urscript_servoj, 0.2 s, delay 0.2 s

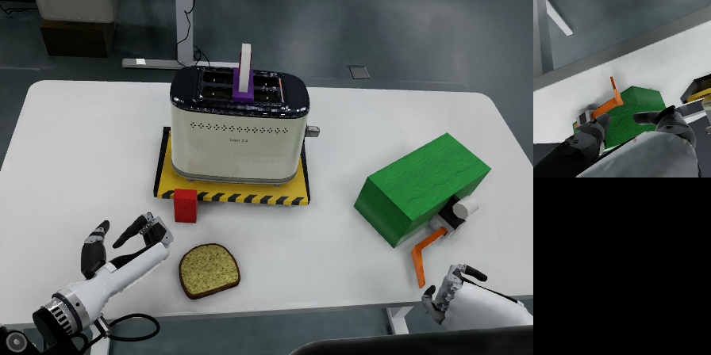R joints -37 -32 80 126 137 -30 7, 257 -182 77, 75 1 -67, 23 93 28, 20, tips 20 132 183, 24 172 204, 3 129 154, -17 138 147, -37 148 142. L joints 9 62 -59 -105 -119 10 29, 376 295 123, 97 13 -18, 14 -99 2, 52, tips -29 95 198, -32 179 206, -4 124 152, 14 136 145, 32 148 139. Camera -3 196 690, 62 -16 -77, -11 -99 12
servoj([-0.6440, -0.5646, 1.4032, 2.1944, 2.3915, -0.5226, 0.1264]) # right
rq_move(201) # right
set_thumb([0.020, 0.132, 0.183]) # right
set_index([0.024, 0.172, 0.204]) # right
set_middle([0.003, 0.129, 0.154]) # right
set_ring([-0.017, 0.138, 0.147]) # right
set_little([-0.037, 0.148, 0.142]) # right
servoj([0.1613, 1.0870, -1.0311, -1.8310, -2.0685, 0.1769, 0.5059]) # left
rq_move(117) # left
set_thumb([-0.029, 0.095, 0.198]) # left
set_index([-0.032, 0.179, 0.206]) # left
set_middle([-0.004, 0.124, 0.152]) # left
set_ring([0.014, 0.136, 0.145]) # left
set_little([0.032, 0.148, 0.139]) # left

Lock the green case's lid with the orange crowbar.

halt
